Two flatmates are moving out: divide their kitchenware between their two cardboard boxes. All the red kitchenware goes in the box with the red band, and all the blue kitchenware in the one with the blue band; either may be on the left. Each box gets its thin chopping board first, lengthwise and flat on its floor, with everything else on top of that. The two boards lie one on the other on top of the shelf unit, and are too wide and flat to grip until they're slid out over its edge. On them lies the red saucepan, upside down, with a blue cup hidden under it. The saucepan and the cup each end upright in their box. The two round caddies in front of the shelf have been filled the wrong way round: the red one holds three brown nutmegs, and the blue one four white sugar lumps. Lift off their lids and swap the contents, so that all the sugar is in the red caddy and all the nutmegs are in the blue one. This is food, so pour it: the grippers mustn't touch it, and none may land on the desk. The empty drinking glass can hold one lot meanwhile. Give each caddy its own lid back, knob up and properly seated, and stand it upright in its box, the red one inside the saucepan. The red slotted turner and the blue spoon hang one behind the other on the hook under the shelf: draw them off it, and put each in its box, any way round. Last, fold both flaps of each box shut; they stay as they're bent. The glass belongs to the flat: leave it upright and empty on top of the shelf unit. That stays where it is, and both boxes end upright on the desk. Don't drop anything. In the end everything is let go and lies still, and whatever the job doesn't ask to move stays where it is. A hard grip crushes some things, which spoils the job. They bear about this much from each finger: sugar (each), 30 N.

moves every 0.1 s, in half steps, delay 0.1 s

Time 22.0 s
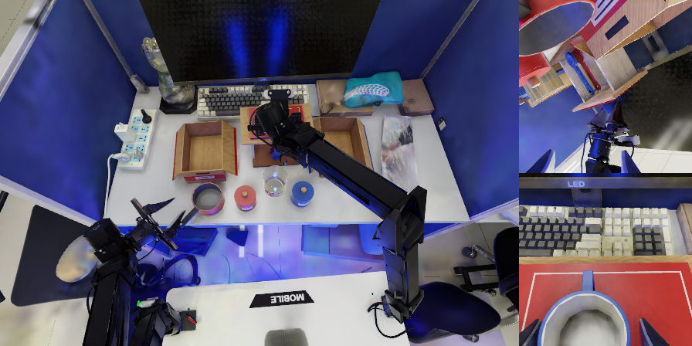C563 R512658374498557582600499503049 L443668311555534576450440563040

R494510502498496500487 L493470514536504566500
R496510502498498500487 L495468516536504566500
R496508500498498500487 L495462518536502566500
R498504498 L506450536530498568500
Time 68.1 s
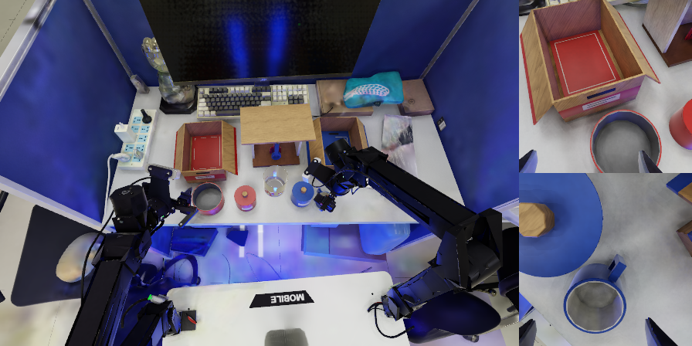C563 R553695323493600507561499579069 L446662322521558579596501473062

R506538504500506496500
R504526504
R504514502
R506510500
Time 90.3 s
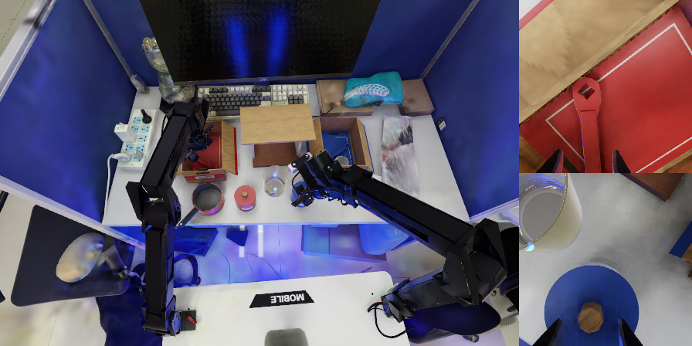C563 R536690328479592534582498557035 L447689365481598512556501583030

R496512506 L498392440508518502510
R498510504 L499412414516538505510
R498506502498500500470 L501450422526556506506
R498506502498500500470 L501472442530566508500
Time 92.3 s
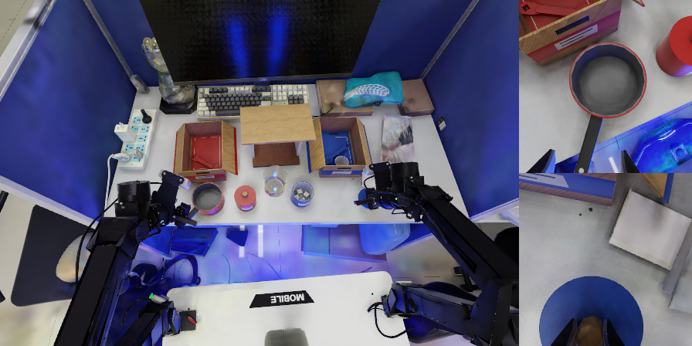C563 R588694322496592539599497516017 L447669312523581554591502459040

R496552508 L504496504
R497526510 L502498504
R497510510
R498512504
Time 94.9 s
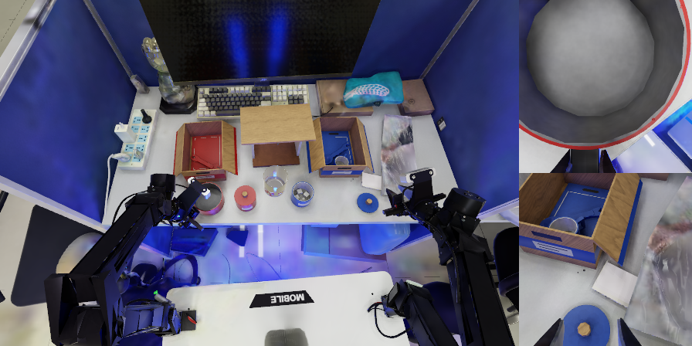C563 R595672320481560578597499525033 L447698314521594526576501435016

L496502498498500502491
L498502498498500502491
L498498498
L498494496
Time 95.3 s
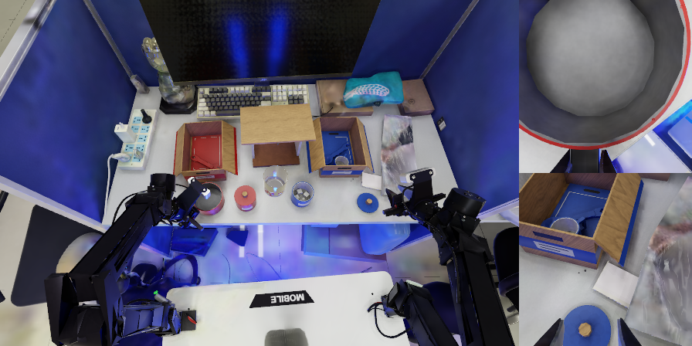C563 R594672320480560578597499525033 L447698315521594526576501435016

L496464496
L498434494
L503398488502492500490
L505380476502486498490
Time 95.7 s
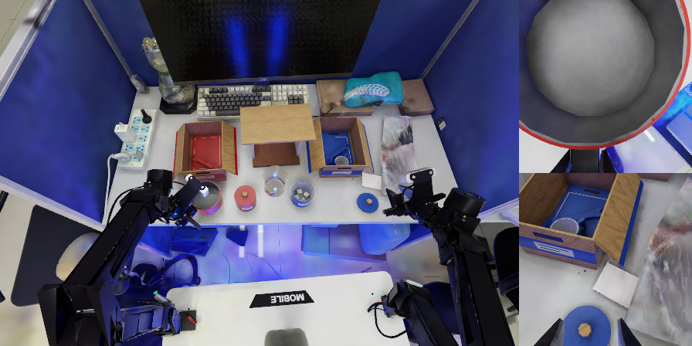C563 R594672320480560578597499525033 L446688314519595526577502436016

L512384499498468498490
L516398529498452496490
L520438571498438496490
L518470595498430496490
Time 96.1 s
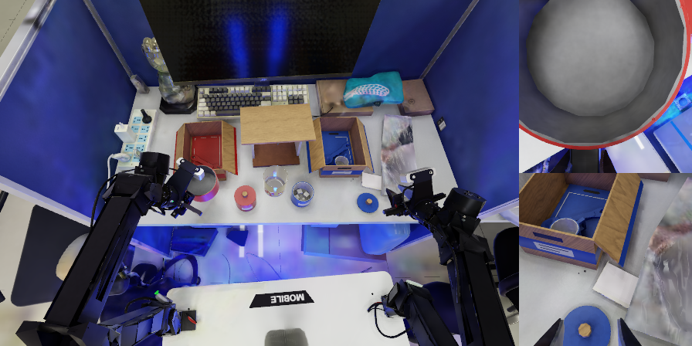C563 R594672320480560578597499525033 L449670317514594530587503451016

L519490613500430498490
L519490623502430498490
L514492627504442498490
L506494627502454498490
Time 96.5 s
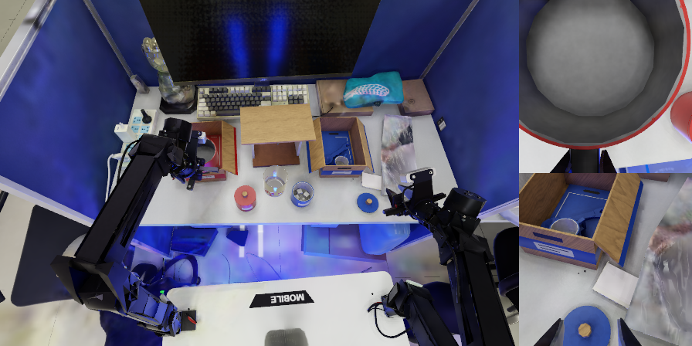C563 R594672320480560578597499525033 L455669343500595532600502493016

L499512616502472498490
L494530606502484500490
L490552568502492500490
L492562538
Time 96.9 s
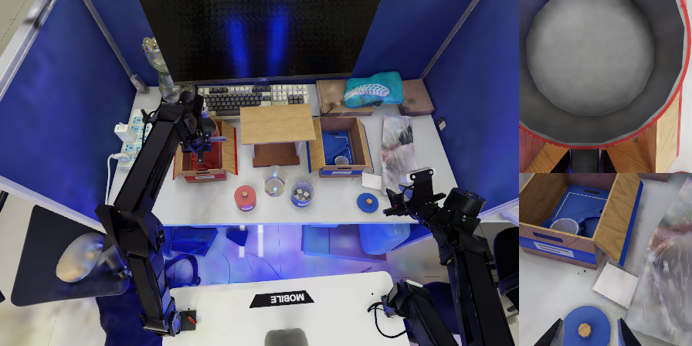C563 R594672320480560578597499525033 L455677362497595531600502505016

L497564524
L499566524506500500490
L499560520
L497552516506498500490
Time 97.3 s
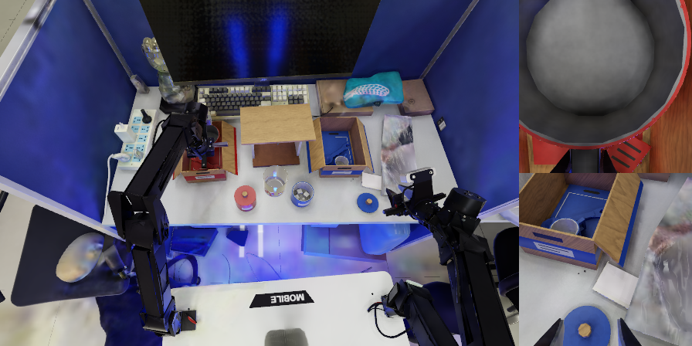C563 R594672320480560578597499525033 L455691363497595530600502505016

L497530512506498500490
L497514510506498500490
L498504508506498500490
L498504504
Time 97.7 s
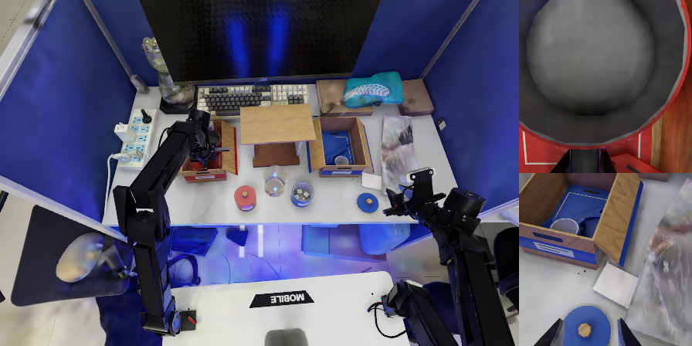C563 R594672320480560578597499525033 L455696364497595531600502505016

hold
L496500498
L496498498
L496498498
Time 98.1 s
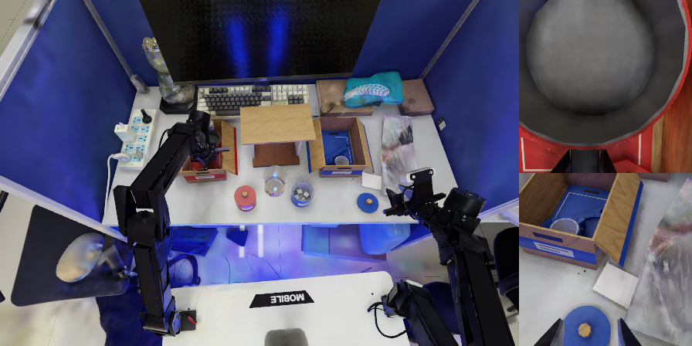C563 R594672320480560578597499525033 L455696365497595533600502505016

L496498498
L496498498
L496498498
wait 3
L498498498500500500520
L498498498500500500520
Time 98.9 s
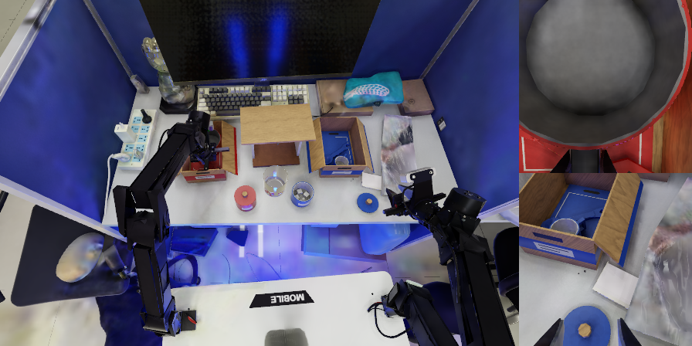C563 R594672320480560578597499525033 L454697364496595532600502506019

L500476500500500500515
L504452504
L504414494
L503386482
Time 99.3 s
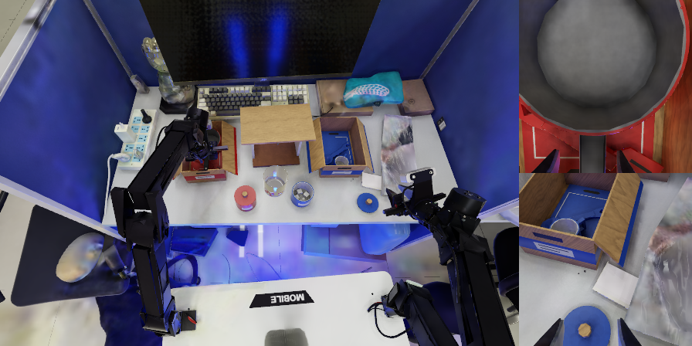C563 R594672320480560578597499525033 L454692364496595531600502506034

L517394449502508498500
L533418420502516500500
L564462404500534500500
L584490405502546498500
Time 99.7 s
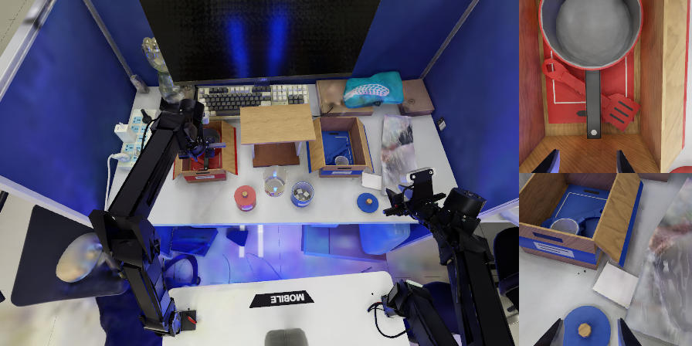C563 R594672320480560578597499525033 L458673350498595532600503497034

L594504409504550496500
L597502414506552496500
L595500416508552496500
L595500416506552496500
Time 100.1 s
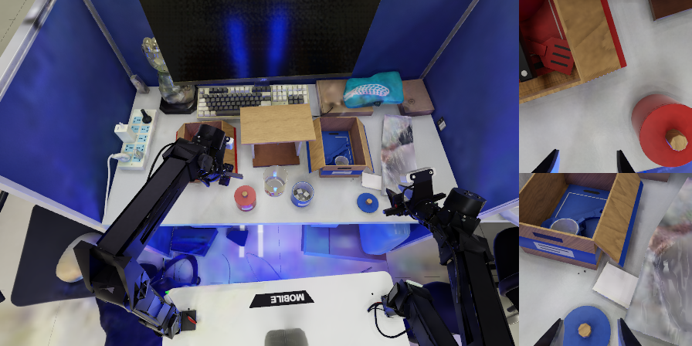C563 R594672320480560578597499525033 L474674331508594532594503467034

L576500434504540494500
L559500453504530494500
L531500480504516496500
L518498497502508496500
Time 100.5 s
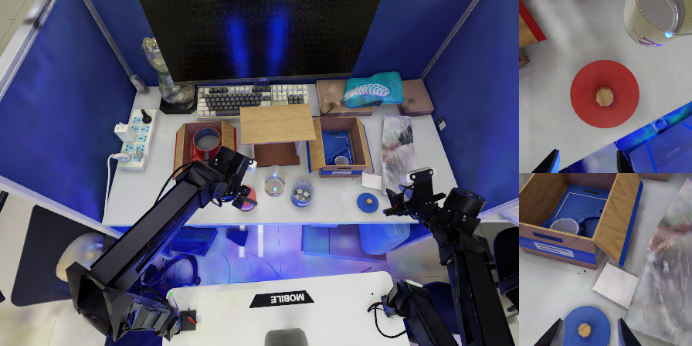C563 R594672320480560578597499525033 L484674320516594531586502449034

L510498505
L510498505
L510498505
L510498505
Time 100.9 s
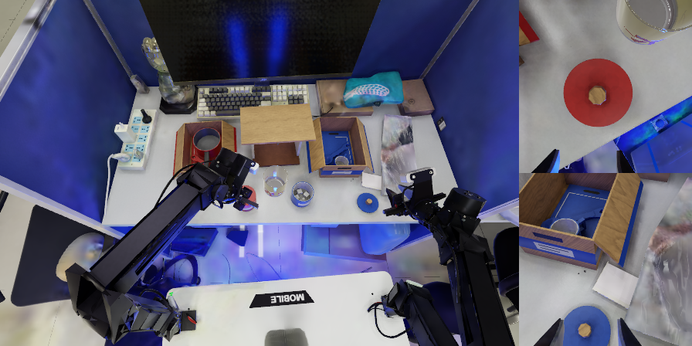C563 R594672320480560578597499525033 L484674320516594531586502448034

L508498502
L506500502
hold
hold
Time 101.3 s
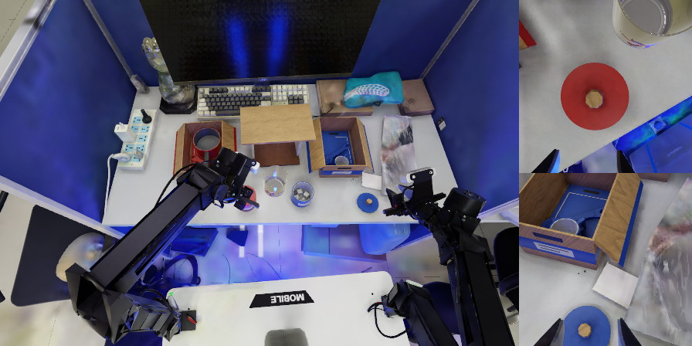C563 R594672320480560578597499525033 L485674321518593531585501448034

hold
hold
R482508497502498500540 L504512504502500500500
R462514496504494500540 L505526510504500498500
R428530494506492502538 L511554519508500496500
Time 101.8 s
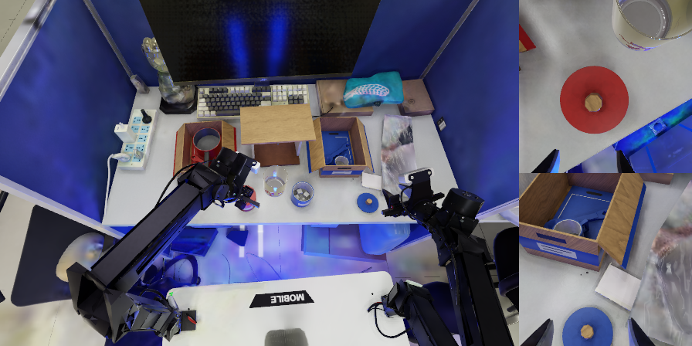C563 R591673320478558578596499528066 L486676322518593532585501448034

R406538492506492504519 L514572527510500495500
R394540492508492504508 L514566527510500495500
R396538494510494505500 L515550525506500496500
R396538496512494507500 L511528519
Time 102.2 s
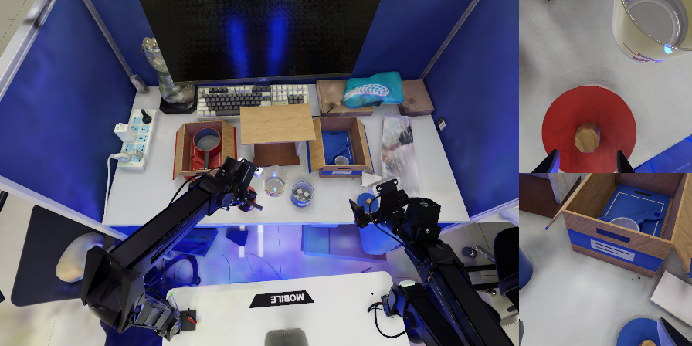C563 R570681317468555577592499538085 L488688326521591536585502447034

R398536496512494507500 L505520510
R398532498514494507500 L500510502
R396530500514494507500 L498508500
R422518501514498507500 L498506500500500500472
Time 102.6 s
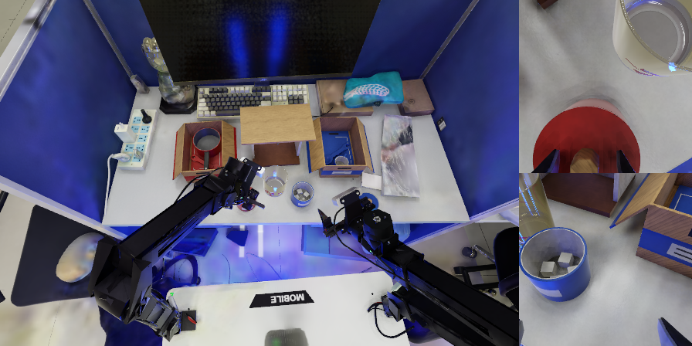C563 R549691315460551576588499547085 L489690327521591537585502447034

R446506503512502507500 L498506500500500500472
R478498505508504504500 L498506498500500500484
R496498506504504502500 L498504498500498500491
R504496506 L498498498498498502491
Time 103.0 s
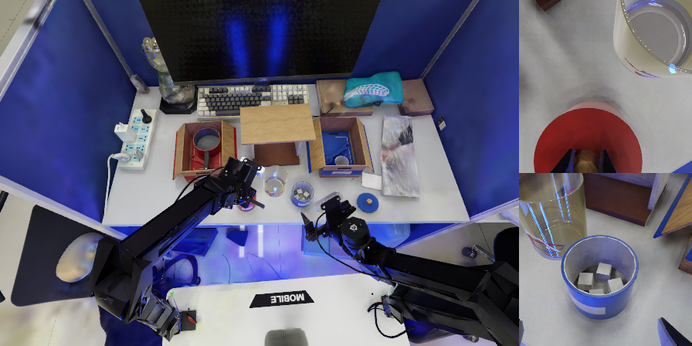C563 R541692315457547577587499549085 L489690327521590537585502447016

R506498504 L496492496498498502491
R506498502 L484468495
R506498502 L472444498500494500490
R504500502 L426458498502484500490
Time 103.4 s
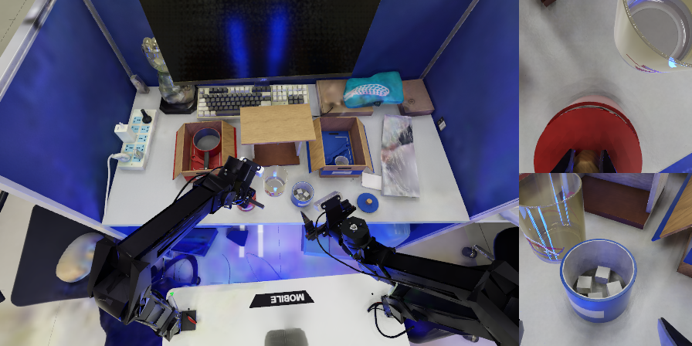C563 R542692315458546578588499548085 L487686327520591537586502448016

L386492493500476500490
L362516490498472502490
L368516494500474500490
L372510496502474500490
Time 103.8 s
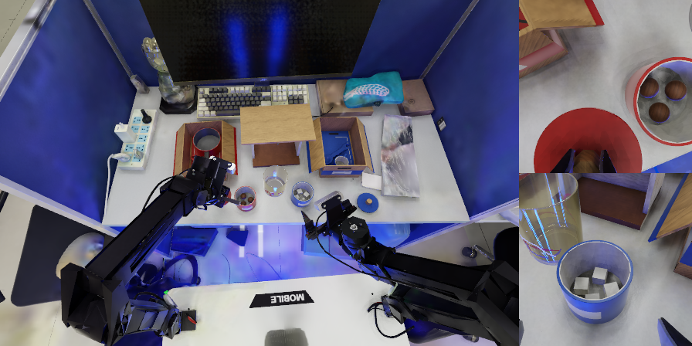C563 R542691316459546578588499547085 L464686326513591539593501464016

L372512496502474500490
L382528495502478500490
L394544498502480500490
L442560501502490500490
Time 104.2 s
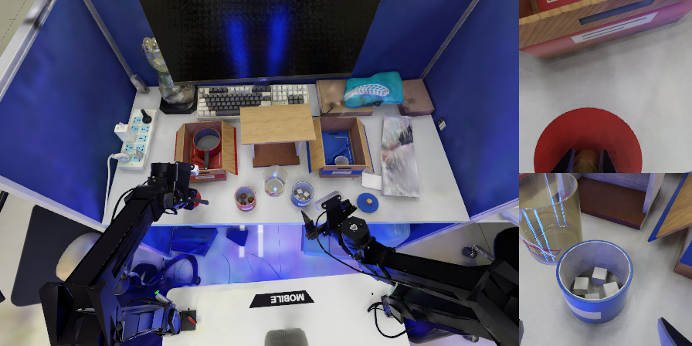C563 R542691316459546578588499547085 L440692324506591540598502481016

L480568503
L502548504
L502524506
L502510508
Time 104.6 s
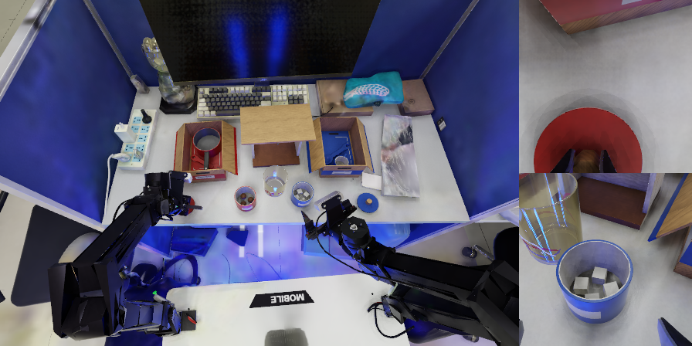C563 R542692316459546578588499547085 L438701324506591541598502482016

L502510502
L502506500
hold
hold
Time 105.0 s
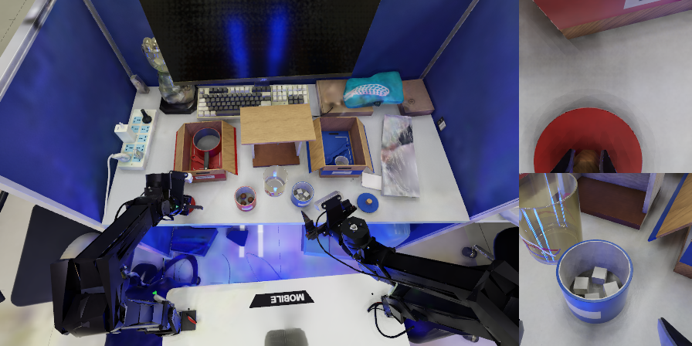C563 R542692316459546578588499547085 L438702325506591541598502482016

hold
hold
R498516506512500507500 L502500498500500500518
R493534514521500513500 L500500500500500500518
R478536539525500516500 L498482496500500500514
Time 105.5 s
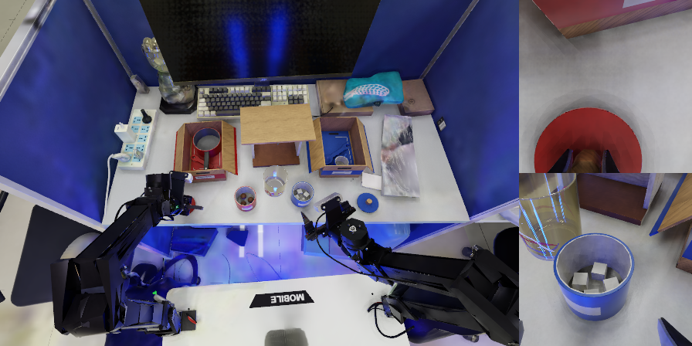C563 R542696316459545579588499547085 L438703325506591541598502482025

R462522564529500518500 L498464492
R460508568521498513500 L527444484512506495540
R464500558512498507500 L554438475523510491540
R476496537 L590458471535514486540
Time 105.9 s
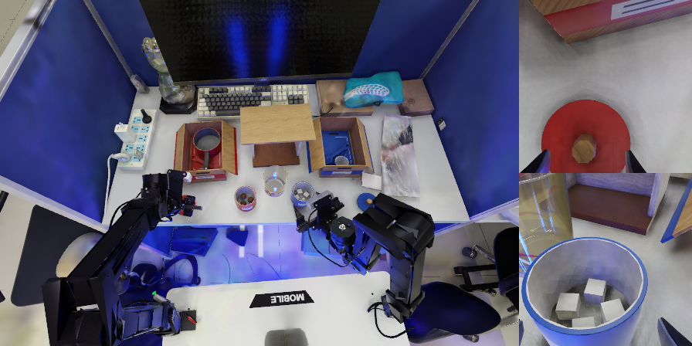C563 R535702328456530585589500546085 L442694322509587548598501478065

R487508517 L610478476545514485521
R494510504 L617486479549516483509
R496508502 L613478489553514481500
R496506500498496498470 L611476491555512481500
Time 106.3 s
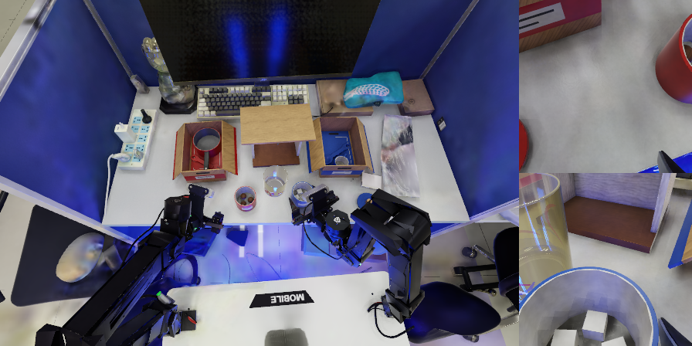C563 R534703331457531585589500546085 L464693315525570567594500465086

R496506498498496498470 L611474491555510479500
R498506498498498498482 L584474495543506483500
R498506498498498498486 L558472501533502486500
R498502496498498498486 L526478508521498491500
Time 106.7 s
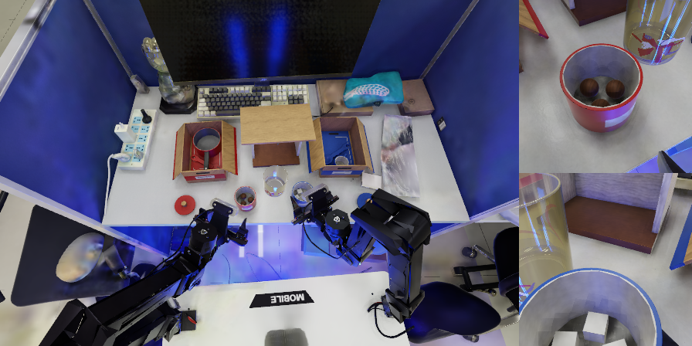C563 R534702331456531585589500546070 L481691312537548579590502457086

R498498496498498498486 L506486506510496495500
R501472490 L496492506504494498500
R503446486 L496496504
R537438488502502500490 L496496504
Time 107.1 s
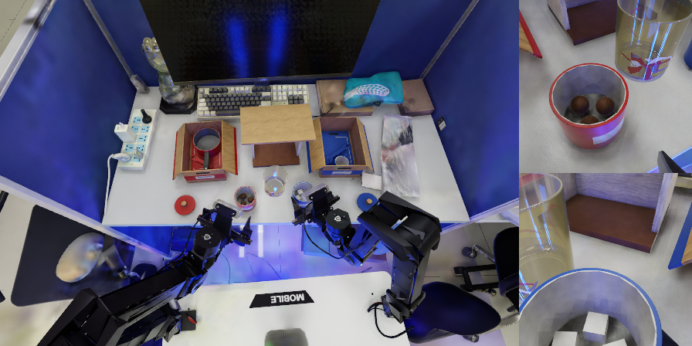C563 R534700330456532584589500547070 L482690312538545581590502457086

R577452489500508500490 L498498504
R607468490500510498490 L498498502
R613472493500508500490
R615474493500508500490
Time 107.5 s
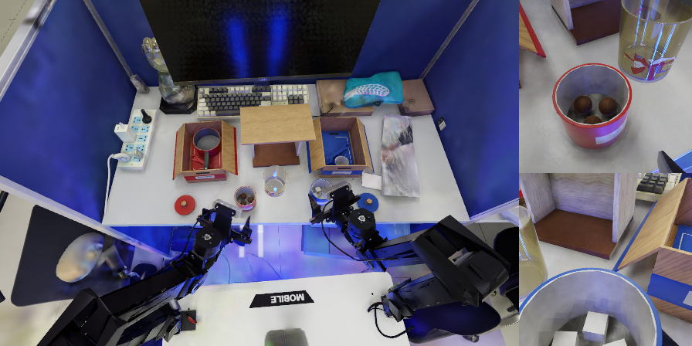C563 R553690328462532587592500540070 L482690312536544582591502459086

R613474493502506498490
R611478491502506498490
R611480489500506498490
R609478488498504500490
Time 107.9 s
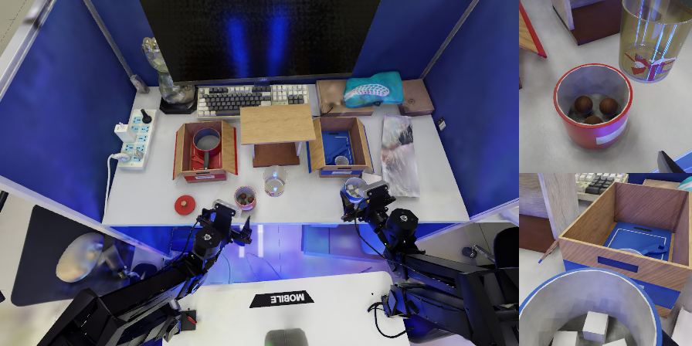C563 R574686327469531590595500532070 L482690312536544582591502459086

R607478490498502500490
R579482493500500500490
R553484493
R522488497
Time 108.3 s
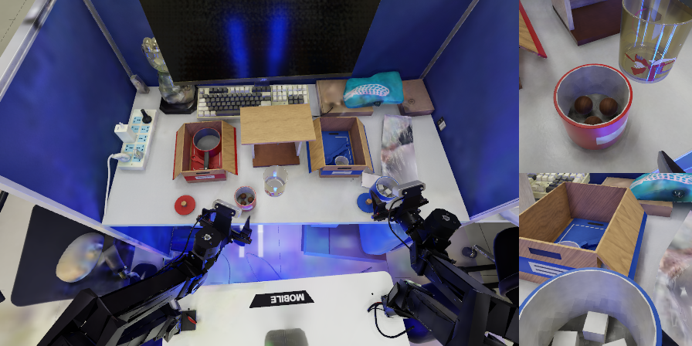C563 R594683325474533591596501527070 L482690312536544582591502459086

R504490500
R494494502
R496492502
R498492502
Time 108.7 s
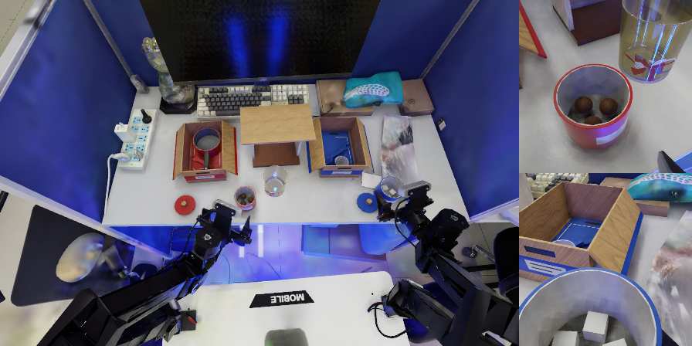C563 R595683325474533591596501528070 L482690312536544582591502459086

R498492502
R498494502
R500496502
hold
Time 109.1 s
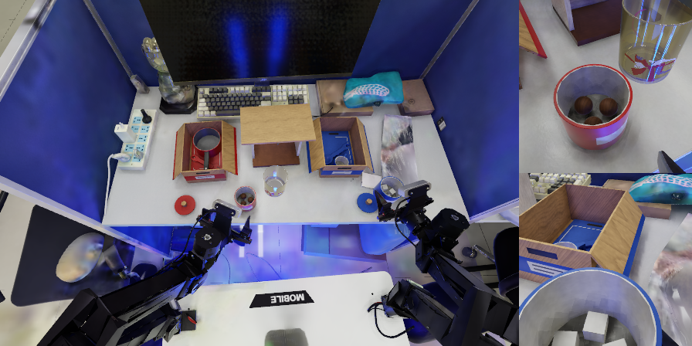C563 R595682325472532591596500529070 L482690312536544582591502459086

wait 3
L504516508512500495500
L507534516523500489500
L518542541525502487500
L530530564527502486500
L534514566519502489500
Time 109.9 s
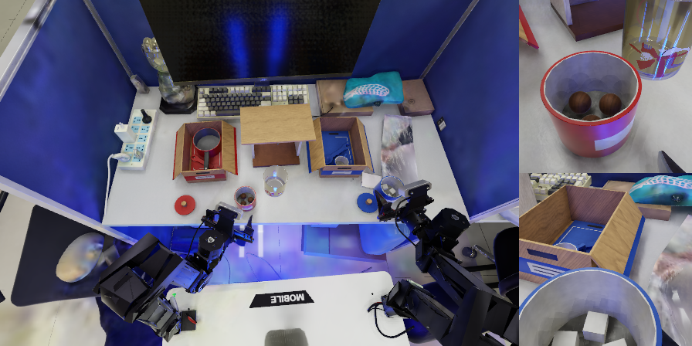C563 R595682325472532591596500529070 L484700317537536586591501459086

L531504556510502495500
L518502535
L509512517
L502514504496504504500
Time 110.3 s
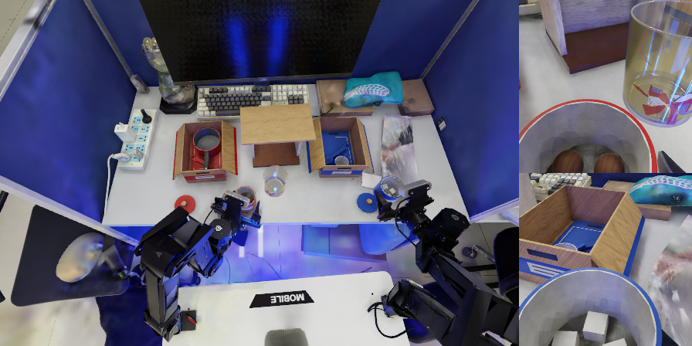C563 R595682325472532591596500529070 L489700328539527588592500460086

L502512500498504504500
L500512496498502504470
L500510496498502504470
L498508498498502504482
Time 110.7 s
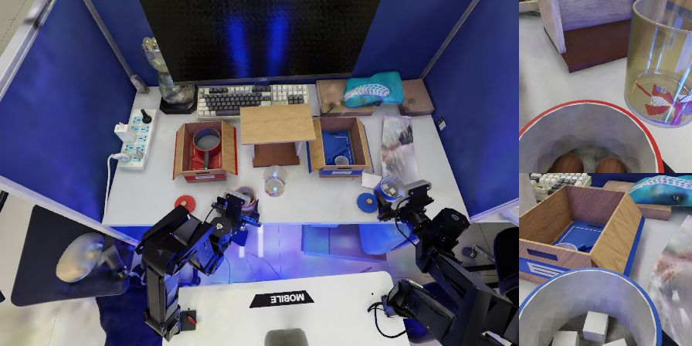C563 R595682325472532591596500529070 L489701328539528588591500459070

L498508496498502504487
L500502494498502502487
L500496494498502502487
L500466492498504504490
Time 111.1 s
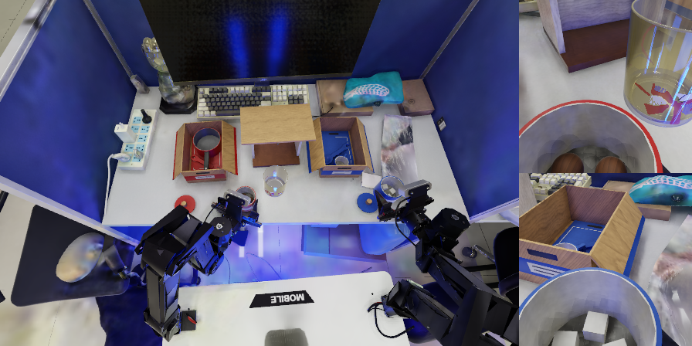C563 R595682325472532591596500529070 L489701328539528588591501459070

L500434492500504504490
L506420526501526516490
L509434557500546532490
L510448573497560542490
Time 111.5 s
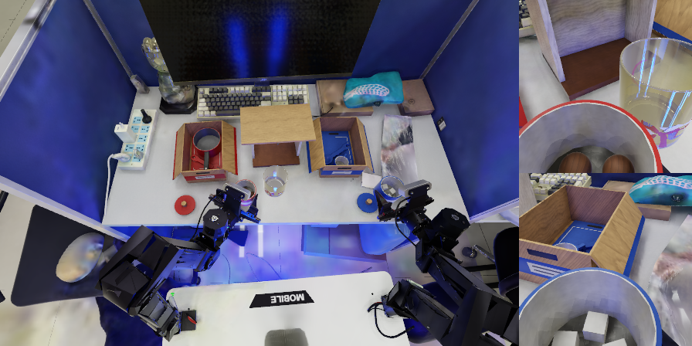C563 R595682325472532591596500529070 L489686334547531583585509448070

L516456569497566544490
L515468551498556536490
L512478533498542526490
L508496508497524516490
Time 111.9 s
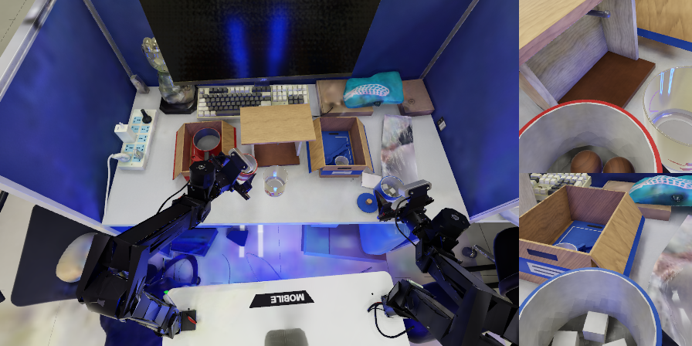C563 R595682325472532591596500529070 L490679346563544564560525424070

L506498498498512506490
L502498498
L502492502
L504490502
